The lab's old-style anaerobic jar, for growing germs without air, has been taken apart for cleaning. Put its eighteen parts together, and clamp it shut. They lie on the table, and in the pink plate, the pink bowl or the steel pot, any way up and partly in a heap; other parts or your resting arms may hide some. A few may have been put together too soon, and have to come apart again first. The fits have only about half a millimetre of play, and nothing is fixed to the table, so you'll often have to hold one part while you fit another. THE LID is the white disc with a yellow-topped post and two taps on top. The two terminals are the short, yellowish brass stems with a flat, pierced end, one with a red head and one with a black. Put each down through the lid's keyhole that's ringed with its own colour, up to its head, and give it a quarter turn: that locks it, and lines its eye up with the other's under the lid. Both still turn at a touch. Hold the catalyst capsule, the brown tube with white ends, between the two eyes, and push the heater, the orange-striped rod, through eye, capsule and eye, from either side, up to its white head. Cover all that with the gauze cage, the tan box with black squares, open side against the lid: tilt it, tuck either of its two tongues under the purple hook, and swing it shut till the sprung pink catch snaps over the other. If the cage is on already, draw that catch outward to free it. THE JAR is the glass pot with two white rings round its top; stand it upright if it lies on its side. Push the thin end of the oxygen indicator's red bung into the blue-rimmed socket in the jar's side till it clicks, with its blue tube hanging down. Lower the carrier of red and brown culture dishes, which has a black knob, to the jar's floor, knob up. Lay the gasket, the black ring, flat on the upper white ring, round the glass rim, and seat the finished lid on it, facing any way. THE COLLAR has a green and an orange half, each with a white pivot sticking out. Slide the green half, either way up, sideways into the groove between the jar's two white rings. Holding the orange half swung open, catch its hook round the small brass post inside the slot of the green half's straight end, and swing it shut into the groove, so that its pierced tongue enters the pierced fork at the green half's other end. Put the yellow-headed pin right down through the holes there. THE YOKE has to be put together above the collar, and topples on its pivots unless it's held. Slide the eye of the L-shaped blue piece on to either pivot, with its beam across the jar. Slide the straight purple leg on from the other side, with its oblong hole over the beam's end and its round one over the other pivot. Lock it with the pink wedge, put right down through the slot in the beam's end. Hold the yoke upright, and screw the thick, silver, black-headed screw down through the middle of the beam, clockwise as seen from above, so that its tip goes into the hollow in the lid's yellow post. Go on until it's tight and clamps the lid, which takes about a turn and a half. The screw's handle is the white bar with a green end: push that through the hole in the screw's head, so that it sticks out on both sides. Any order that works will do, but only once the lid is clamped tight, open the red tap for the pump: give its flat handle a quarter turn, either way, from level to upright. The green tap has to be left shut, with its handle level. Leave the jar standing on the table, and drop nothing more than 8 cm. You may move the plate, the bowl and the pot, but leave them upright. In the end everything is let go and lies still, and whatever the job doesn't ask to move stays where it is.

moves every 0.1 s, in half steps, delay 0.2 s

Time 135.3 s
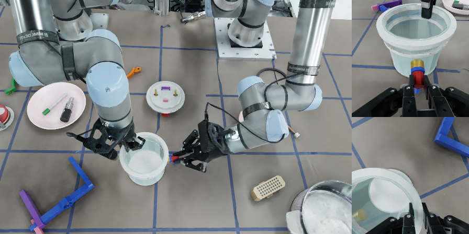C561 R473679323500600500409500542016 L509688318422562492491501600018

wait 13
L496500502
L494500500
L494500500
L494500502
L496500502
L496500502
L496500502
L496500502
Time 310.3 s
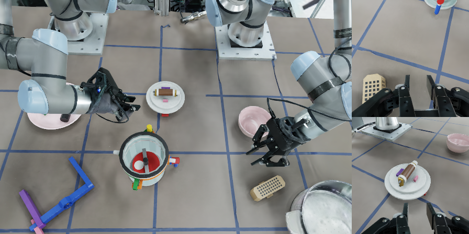C561 R478677361567564538550499413033 L570684315448584482465499594030

L587514443502486492500
L555510465502492496500
L530506482
L516504492
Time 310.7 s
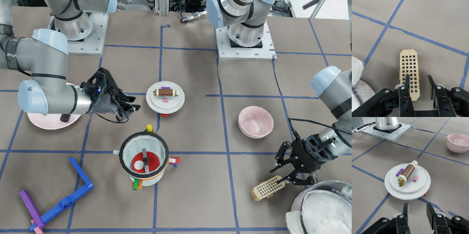C561 R478677361567564538550499413033 L586686304455586478458500591030

L508504496
L504502498
hold
hold
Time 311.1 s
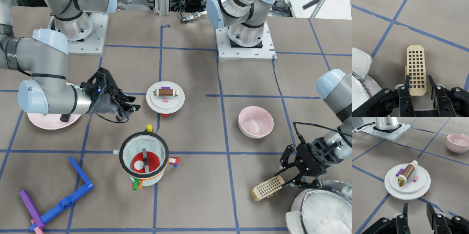C561 R478677361567564538550499413033 L588686302455587478456500590030

hold
hold
L496506500500500500521
L492514498500500500521
L488524494500500500521
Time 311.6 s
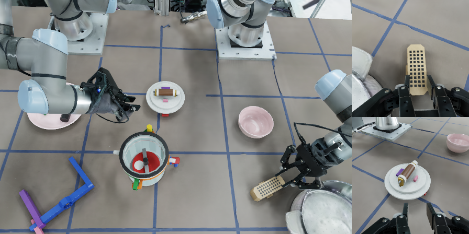C561 R478677361567564538550499413033 L589686302455587478456500590030

L482532492500500500521
L484528494500500500507
L482530492
L482534492
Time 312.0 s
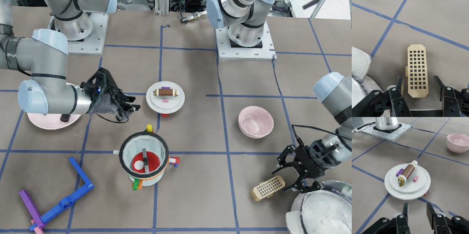C561 R478677361567564538550499413033 L588689301455587478456500590051

L482532492
L480534492
L480534492
L484528494
